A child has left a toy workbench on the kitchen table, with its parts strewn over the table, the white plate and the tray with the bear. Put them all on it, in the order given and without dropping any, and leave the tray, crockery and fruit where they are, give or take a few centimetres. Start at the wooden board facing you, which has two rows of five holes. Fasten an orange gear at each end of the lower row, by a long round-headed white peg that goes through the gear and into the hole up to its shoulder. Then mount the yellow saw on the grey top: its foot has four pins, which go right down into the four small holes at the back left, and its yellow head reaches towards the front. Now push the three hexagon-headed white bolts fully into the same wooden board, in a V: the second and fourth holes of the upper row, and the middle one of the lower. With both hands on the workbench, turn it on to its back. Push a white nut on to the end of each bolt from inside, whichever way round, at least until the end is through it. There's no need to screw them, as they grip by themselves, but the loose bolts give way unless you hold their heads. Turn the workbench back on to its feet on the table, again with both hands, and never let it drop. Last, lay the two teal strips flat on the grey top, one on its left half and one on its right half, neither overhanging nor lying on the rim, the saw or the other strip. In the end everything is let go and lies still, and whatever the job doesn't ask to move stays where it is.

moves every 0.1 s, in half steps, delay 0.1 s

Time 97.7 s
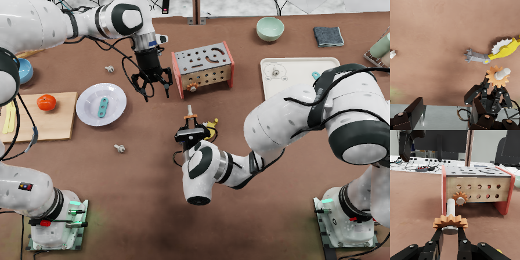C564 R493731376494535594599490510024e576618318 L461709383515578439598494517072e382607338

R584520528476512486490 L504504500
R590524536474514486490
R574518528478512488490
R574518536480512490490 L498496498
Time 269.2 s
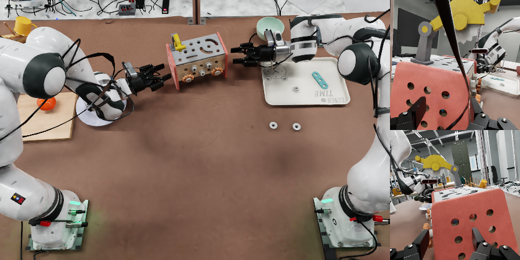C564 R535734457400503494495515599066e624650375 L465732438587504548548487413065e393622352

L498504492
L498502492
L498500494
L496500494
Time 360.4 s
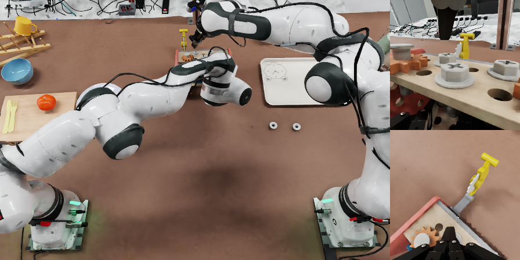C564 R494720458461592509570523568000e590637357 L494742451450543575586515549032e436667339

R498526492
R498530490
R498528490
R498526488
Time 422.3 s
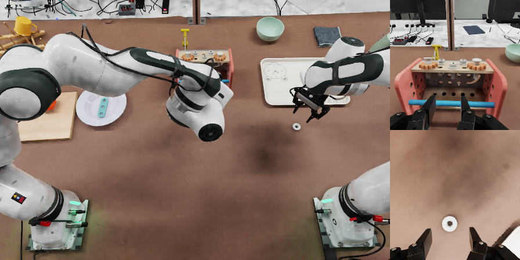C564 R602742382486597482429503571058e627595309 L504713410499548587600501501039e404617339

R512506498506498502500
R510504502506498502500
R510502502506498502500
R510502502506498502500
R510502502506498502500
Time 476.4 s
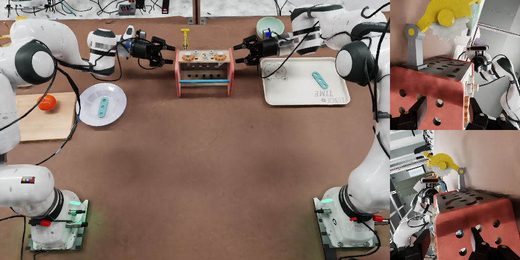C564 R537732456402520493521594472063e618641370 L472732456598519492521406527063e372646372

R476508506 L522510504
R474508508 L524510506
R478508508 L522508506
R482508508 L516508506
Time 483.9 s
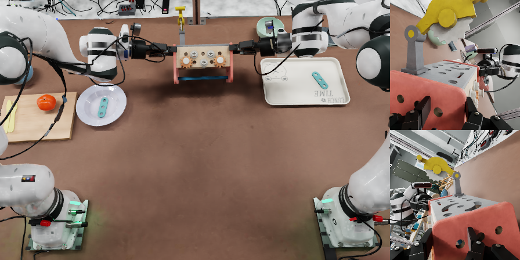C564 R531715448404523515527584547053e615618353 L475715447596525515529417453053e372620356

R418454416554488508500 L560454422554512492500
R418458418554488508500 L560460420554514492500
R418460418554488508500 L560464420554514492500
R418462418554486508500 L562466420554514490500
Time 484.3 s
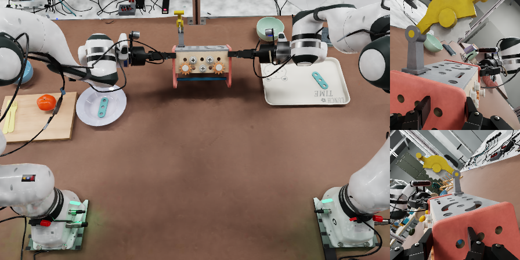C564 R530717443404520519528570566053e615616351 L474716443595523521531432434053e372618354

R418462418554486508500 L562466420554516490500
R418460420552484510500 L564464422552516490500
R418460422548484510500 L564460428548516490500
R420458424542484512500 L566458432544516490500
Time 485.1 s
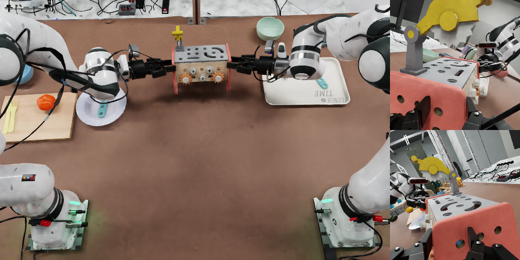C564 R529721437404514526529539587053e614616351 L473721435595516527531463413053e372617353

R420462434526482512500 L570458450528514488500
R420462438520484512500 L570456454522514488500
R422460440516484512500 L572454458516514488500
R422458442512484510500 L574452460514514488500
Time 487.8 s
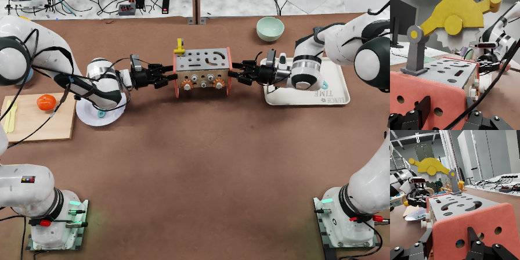C564 R531726432404508527528521594053e614619353 L475726430595511529531480407053e374620355

R426492430514484510500 L588490442516516492500
R426492430514484508500 L588490444516514492500
R426492432514484508500e466508498 L586488444516514490500e546512502
R428496430514482508500e464508496 L586492442516516492500e550512502
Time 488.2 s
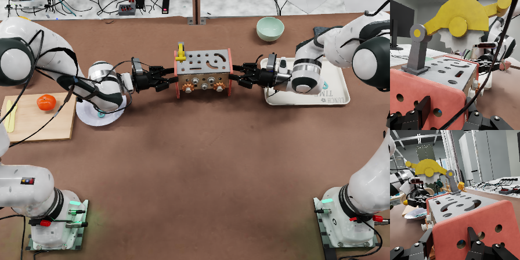C564 R531728431404506527528518594053e614620355 L475728429595510530531484406053e375620356

R430496430512482506500 L586492440514516494500
R430500430510482504500 L584498440510518494500
R430504432506484504500 L582502440508518496500
R428510432506484504500 L582508440506518496500e548516502
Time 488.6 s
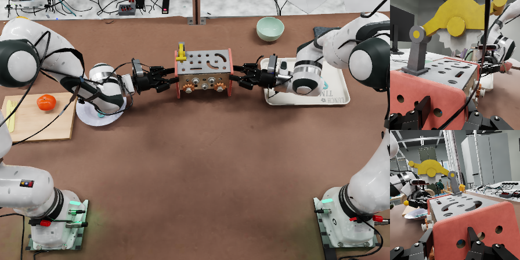C564 R532729430404504527527515595053e613621355 L476728429595508531531487406053e378621356

R430514432504484504500 L582512440506518496500e554518502
R430514432504484502500e460510498 L582512440506518496500
R430514434504482500500e460508496 L582512440504516498500
R430514434504482500500 L582512440504516500500
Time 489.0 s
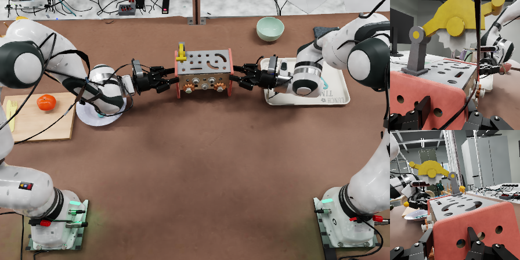C564 R532729430404502527527514595053e612621356 L476728429595506530531488406053e380621356

R430512434502484500500 L582512440502518500500e532516506
R434510438502484500500 L586510436502518500500
R434510438502484500500 L586510438502518500500
R434510438502484500500 L586510438502518500500
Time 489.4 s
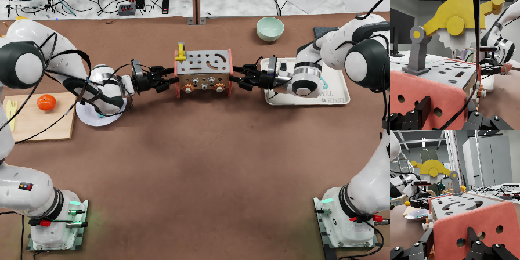C564 R532729429404502527527514595053e611622356 L476728429595506531531488406053e381621356

R434510438502484500500 L586510438502518500500
R434510438502484500500 L586510438502518500500
R434510438502484500500 L586510438502518500500
R434510438502484500500 L586510438502518500500
R434510438502484500500 L586510438502518500500
R448508444502484500500 L574512444502518500500
R460506452502484500500 L562512450502518500500
R472506456502484500500 L552514454502518500500
R482504462502484500500 L542514460502518500500
R492502468502484500500 L530514466502518500500e530514504
R500500474502486500500 L520516474504518500500e530514504
R512498480500486500536e490500498 L506516480502516500536
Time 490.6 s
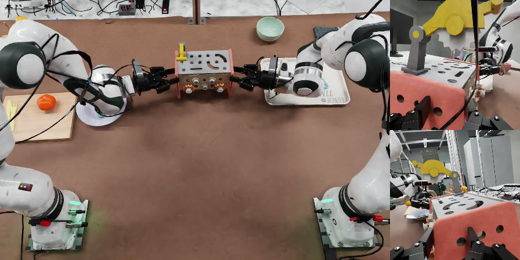C564 R532729429403502525525513596053e611622356 L476729428595506530530488405053e382621356

R522496486500488500537e492500496 L494516484502514500536
R532498486500490498536 L480516484500512500536
R538502484500492498523 L466514490500510502524
R536502482500492498511 L462512492500508502512e500502502
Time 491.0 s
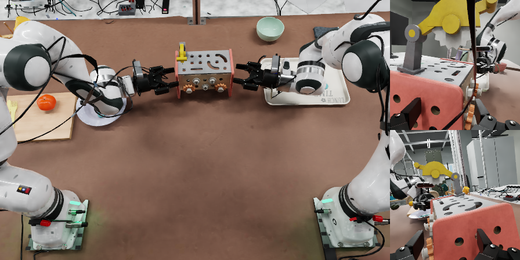C564 R535728430403501523523513596084e611622356 L476729427596505527527489404083e384622356

R534502480500494498500 L462510490500508502500e502500498
R530502478498494498500 L468510484500508502500
R530500478498494498500 L472510478498508502500
R530500476498494500500 L472510476498508502500
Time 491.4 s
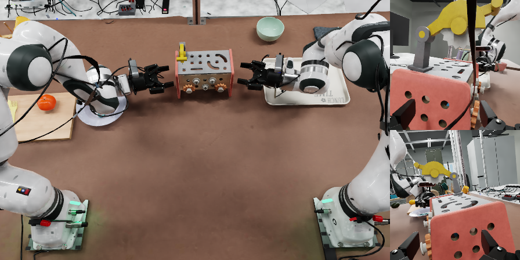C564 R538729430403502523523513597089e611623356 L472729429596504526527489404089e384622356

R532498476 L470510476498508502500
R534498476e502494496 L468510476498506502500
R530498476e502494494 L472508476498506502500e500494494
R522500474 L476508474498506502500e502494494
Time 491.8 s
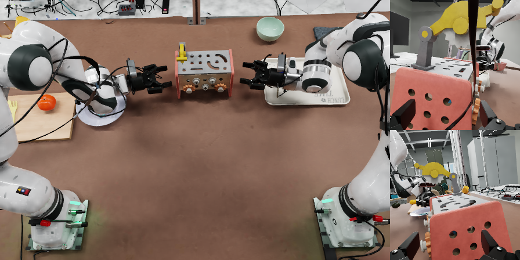C564 R541729431403501522522513597089e611623357 L470730429596505526527489404089e384622356

R512502470498494498500 L482506474498506502500
R508502468498494498500 L486506474498506502500
R508502468498494498500 L488504474498506502500
R508500470498494498500 L486504476498506502500
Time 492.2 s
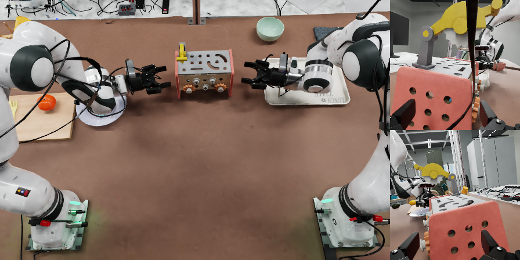C564 R542729431403501522522513597089e611623357 L469730429597504526526489404089e385622356

R510498476 L486504478
R506496484 L488500484
R504492490 L494496492
R500490494 L498492496
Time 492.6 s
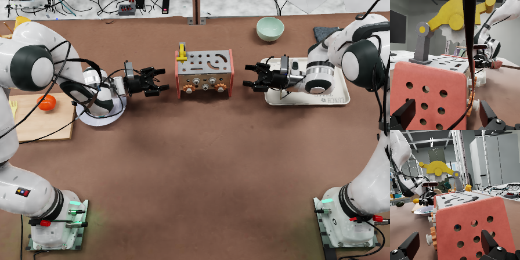C564 R543730428402502520520514597089e611623357 L468731426597505524524488404089e385622356

R500490498 L500492500
R500492500 L500494500
hold
hold
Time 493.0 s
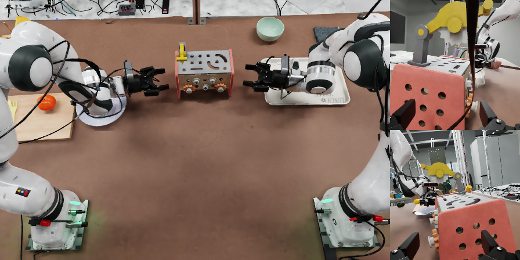C564 R543728427402501520520513597089e611622356 L468730426597505523524488403089e385621355

R500506502 L498504502
R500506502 L500504502
R500506502 L500504502
R524492498494504490469 L478494502494496508468
R548480492486506482468 L458486500486492514468
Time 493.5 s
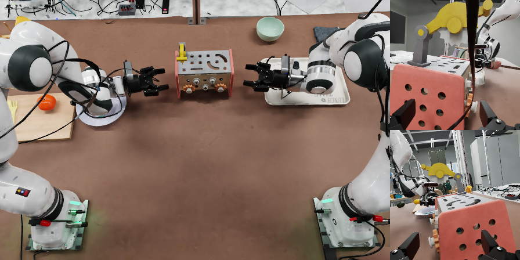C564 R543728427402501520520513597089e612622356 L468730426597505523524488404089e385621355

R570476486480510472469 L442488498476488522469
R580470480474512464485 L434488494470484528484
R580472476472514460500 L434494492468484532500
R576476472470514460500 L436498488466482532500
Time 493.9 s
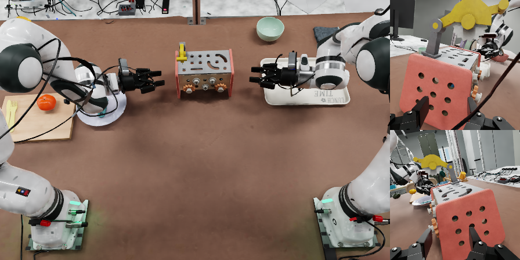C564 R552729427404516522525519595057e614615350 L461731427595517527530481406057e383616350

R574482474470514460500 L438502488466482532500
R574490478470514462500 L442506488466482532500
R574494486470514462500 L444508488466484532500
R574498492472514462500 L446508490464484530500
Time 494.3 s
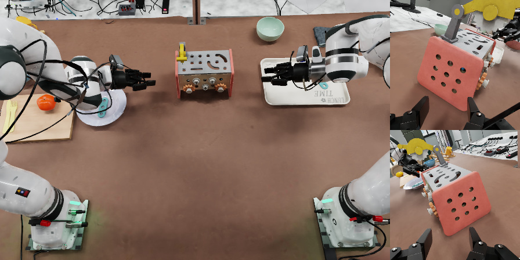C564 R566727424413543524538528588057e619604334 L449733426586541530544470415057e380608340

R574500500472514462500 L446508490464484530500
R572502504472514462500 L446508492466482530500
R572504508470514460500 L446508492466482530500
R570506514470514460500 L448508492466482530500
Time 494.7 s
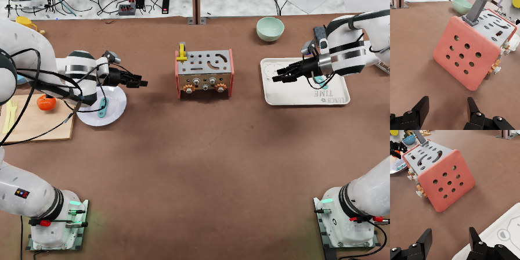C564 R579728423426565521551532580057e622600327 L439735425574561528557464426057e379604334

R570508522472514462500 L448508492466482530500
R568508530472512462500 L448510492466482530500
R570512538472512462500 L448510492464482530500
R572516544472514460500 L448512492464482530500
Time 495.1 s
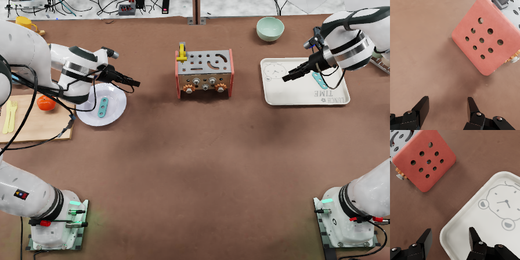C564 R591729423443581513563533571057e623599325 L429737424560577521570462439057e379602331

R572524550472514460500 L448512492466480530500
R572532554470514458500 L448512494466480530500
R572540560468512458500 L450512494466482532500
R570544562464510458500 L452512494466482530500
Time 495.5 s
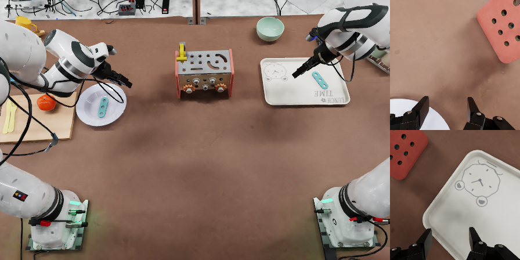C564 R603730427463593505575527561057e622600327 L419739423544589510581465453057e379602330

R572548566464510458500 L454510498464482530500
R574550570464512458500 L454510502464482530500
R576552574464512458500 L454512506464482530500
R576552576464510456500 L454518512464482530500
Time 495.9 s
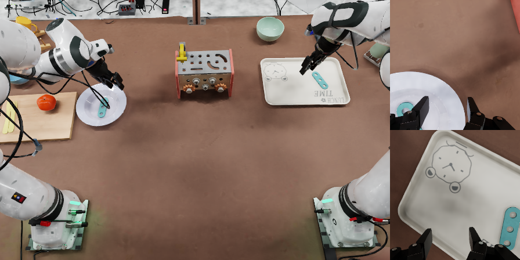C564 R615734434482598491584520551057e617606338 L409740420529596497590472467057e378602330

R554542562472506466500 L472522516474488524500
R552544564472506466500 L472526520474490524500
R554544562472506466500 L470528518472490526500
R546538554474506472500e482598588 L474524518476490524500
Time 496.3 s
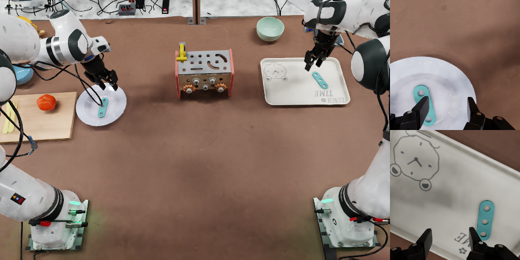C564 R623738440496598480588513545057e612615349 L403740419519597486595478477057e379603333

R546538556476504474500e492604588 L474522520478492522500
R544540552478504476500 L478520520480492522500
R538538548478504478500 L480518516480494520500
R532538544480504482500 L484518518482494518500
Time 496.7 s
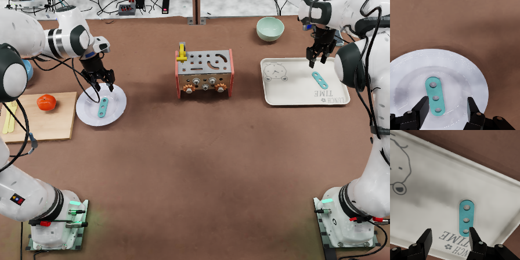C564 R630741447509595471591504540057e609626359 L397742418511596476598485485057e381606337

R522534536484502486500 L490516518486496516500
R512530526488500492500 L490516518486496516500
R502526514490500496500 L490514516486498516500
R498520506492498498500 L488514516486498516500
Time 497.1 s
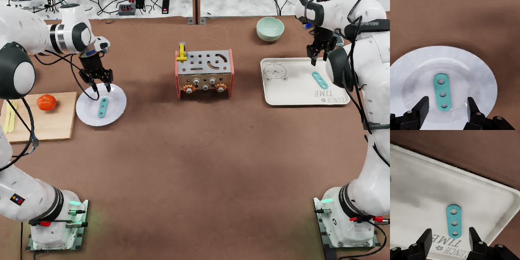C564 R635744452516592465593499538057e609635365 L393743418505595468599491490057e383609341

R496516502492498500500 L488514518486498516500
R494516502492498500500 L488516518486498516500
R494518500492498500500 L488516518486498516500
R496518504 L494514518490498512500
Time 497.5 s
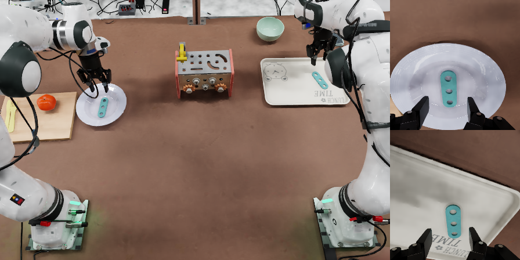C564 R635744452516592463593499538057e610637367 L390743418501593462600496493057e384611344

R498516504 L500512518492500508500
R500510504 L506510516496502506500
L508508514496502506500
R498494500 L508508514498502506500
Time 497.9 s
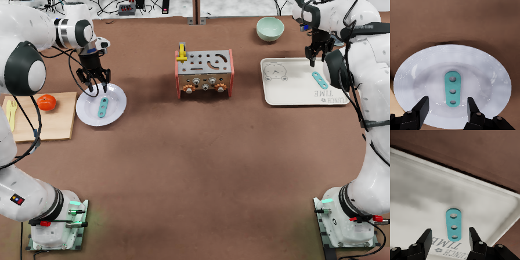C564 R635747452517591461592499539057e610640368 L389744418499592460600498494057e385613346

R498492498 L508508514498502504500
R498494498 L508508514
R498496496 L506508510
R498496496 L504506506
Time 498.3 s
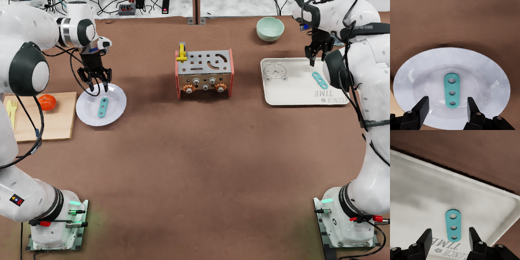C564 R635746453517591461592499539057e610641369 L390744419498591459600500493057e387615347

R498496496
R498496496
R498496496 L500496498
R498498496 L500496496
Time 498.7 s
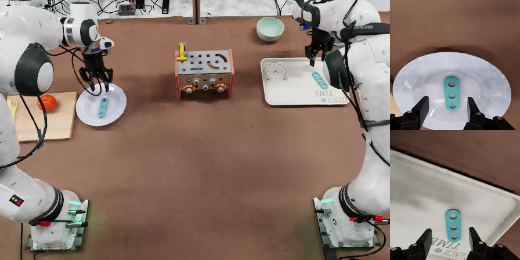C564 R635746453517591461592499539057e610641369 L390746420496591459600501493057e388616348

R500498496 L502496496
R500500494 L504496496
R500502494 L504496496
R500502494 L504496496
R500502496 L504496496
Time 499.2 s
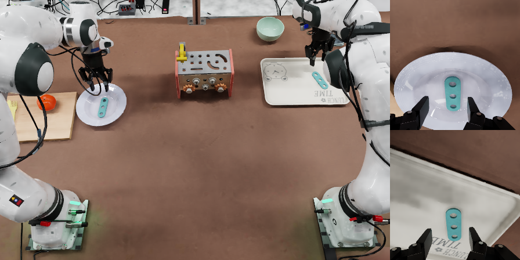C564 R635746453517591461592499539057e610640368 L390745420496591459600501493057e388616348

L504496496
L504496496
L504498496
L504500496
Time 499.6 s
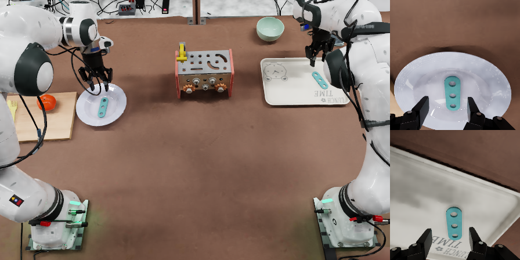C564 R635746452516591461592500538057e610640368 L390745420496591459600501493057e388616348

L502502494
L502502494
L502502496
hold
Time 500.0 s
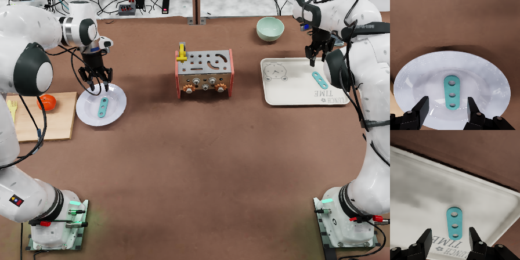C564 R635746452516591461592500538057e610640368 L390745420497591459600501493057e388616348

hold
hold
hold
R508522490
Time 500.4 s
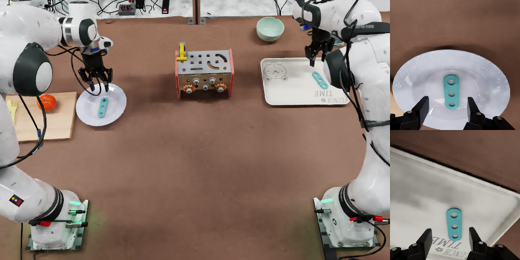C564 R635746452517591461592500539057e610640368 L390745420497591459600500494057e388615348

R514542482500502500500
R514542480
R512544478
R508540482
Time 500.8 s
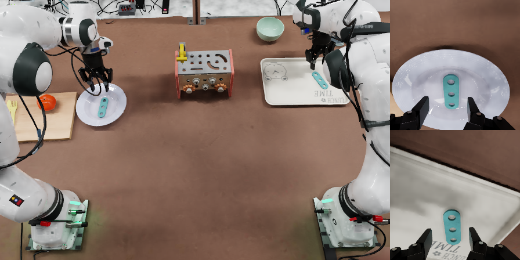C564 R636750451517591462592499538057e610640368 L390745420497591459600500494057e388615348

R504536486
R502534488
R502530490
R502526492
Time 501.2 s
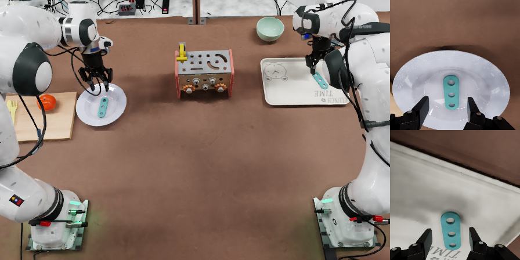C564 R638755448517591461593498538057e609640368 L390745420497591459600500493057e388615348

R500518496
R500518498
R500518498
R500522498
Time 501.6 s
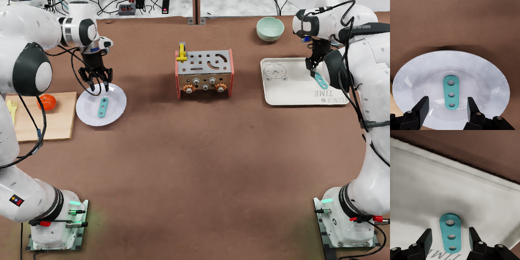C564 R639758446518590461593498538057e609640368 L390745420497591459600500493057e388615348

R500522498
R498518500
R498514502
R498510504
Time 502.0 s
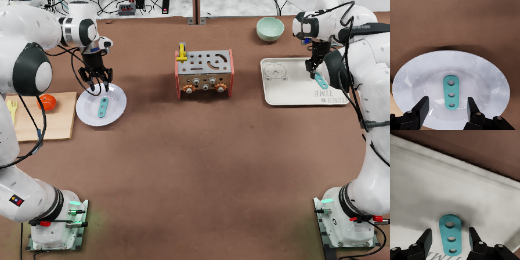C564 R639760445518590461593498538057e609640368 L390745420497591459600500493057e388615348

R498508506
R498508506
R498508506
R498508506
R498508506
R498508506
R500506506
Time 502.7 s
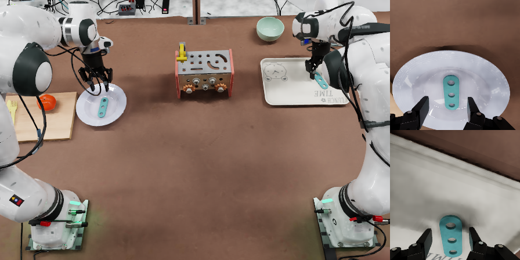C564 R639760445517591461592499538057e609640368 L390745420497591459600500493057e388615348

R502504506
R502500506
R502498506
R502498506
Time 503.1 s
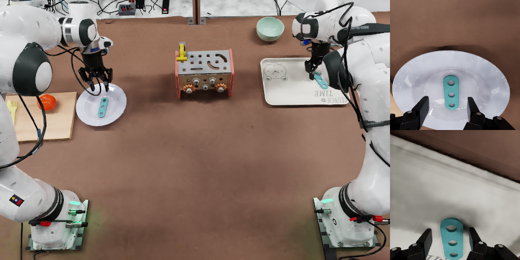C564 R638761445516591461592500538057e609641368 L390745420497591459600500493057e388615348

hold
hold
hold
hold
